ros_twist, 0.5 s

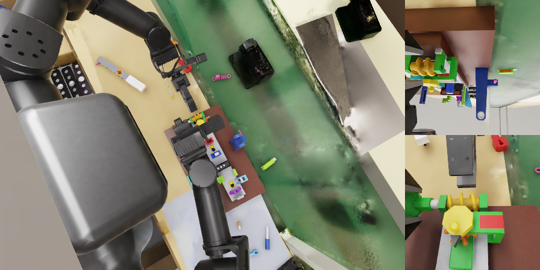R 211 138 99, 1 49 -87, -2 -87 -49, 30. L 282 178 109, -2 -94 -34, 0 -34 94, 32. Camera 192 -67 973, 8 16 -98, 88 -48 0

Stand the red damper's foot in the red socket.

right_twist: {linear: {x: 0.004, y: -0.001, z: 0.000}, angular: {x: 0.01, y: 0.00, z: 0.00}}
right_gripper: {position: 0.017}
left_twist: {linear: {x: 0.000, y: 0.001, z: 0.000}, angular: {x: 0.00, y: 0.00, z: 0.00}}
left_gripper: {position: 0.031}
